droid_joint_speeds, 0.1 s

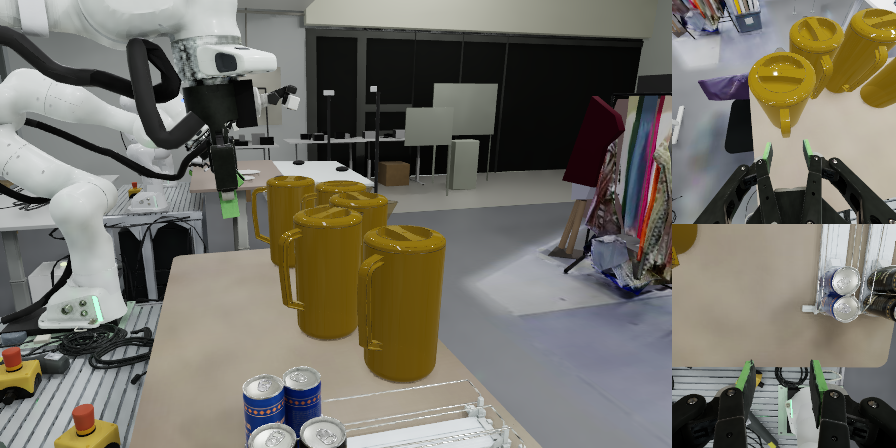R joints 9 -36 4 -126 1 97 14, 367 -315 357, 9 0 -100, 0 -100 0, 43. L joints -7 -55 14 -165 6 151 10, 420 432 262, 63 -8 -77, -13 -99 0, 52. Camera 352 -964 503, 24 93 -26, 97 -25 0

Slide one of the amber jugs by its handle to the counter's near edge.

[0.00, 0.00, 0.00, 0.00, 0.00, 0.00, 0.00, 0.49, -0.09, 0.53, 0.11, -0.10, -0.01, 0.64, 0.05, 0.40]
